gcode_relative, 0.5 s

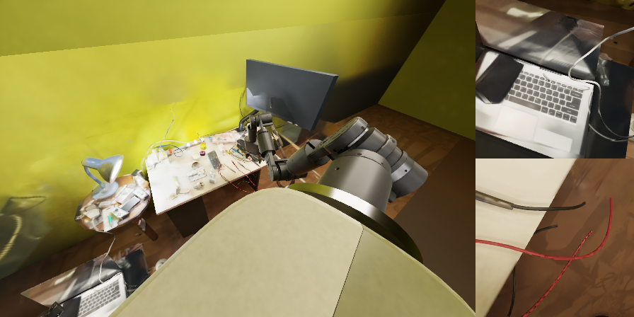R 501 -657 116, 4 -21 -98, -98 -20 1, 78. L 596 409 98, 74 1 -68, 1 -100 0, 78. Base. Head -49 46. Camera 98 -46 876, 46 -52 -72, -75 -67 0

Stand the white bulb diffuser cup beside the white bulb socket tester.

M100 (base) 24.5 -3.2 1.8
